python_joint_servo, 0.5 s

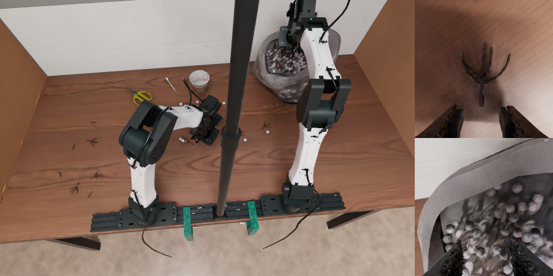R joints -6 120 124 -48 1 1, 565 -320 277, 70 -10 -70, -14 -99 0, 33. L joints -39 110 64 -30 1 0, 302 17 21, 19 -15 -97, -61 -79 0, 27. Camera -199 43 879, 51 -3 -86, -8 -100 -2
right.servo_j([-0.111, 2.097, 2.157, -0.833, 0.011, 0.017])
right.gripper.move(0.033)
left.servo_j([-0.681, 1.916, 1.110, -0.519, 0.009, -0.003])
left.gripper.move(0.027)

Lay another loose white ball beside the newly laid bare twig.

right.servo_j([0.046, 1.980, 2.033, -0.854, 0.024, 0.028])
right.gripper.move(0.032)
left.servo_j([-0.527, 1.732, 1.066, -0.596, -0.013, -0.102])
